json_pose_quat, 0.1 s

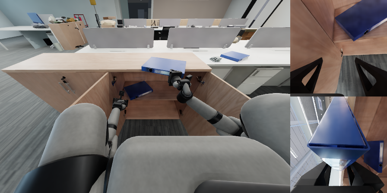R 599 -127 916, 100 9 -2, -1 -1 -100, 37. L 594 298 602, 75 17 -65, 0 -97 -25, 89. Base. Camera 63 59 1219, 70 0 -72, 0 -100 0
{"right": {"position": [0.599, -0.127, 0.916], "rotation": [0.517, -0.528, 0.479, -0.474], "gripper": 0.037}, "left": {"position": [0.594, 0.298, 0.602], "rotation": [0.114, -0.906, 0.051, -0.405], "gripper": 0.089}, "base": [0.000, 0.000, 0.000]}

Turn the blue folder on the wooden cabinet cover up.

{"right": {"position": [0.599, -0.127, 0.917], "gripper": 0.000}, "base": [0.000, 0.000, 0.001]}
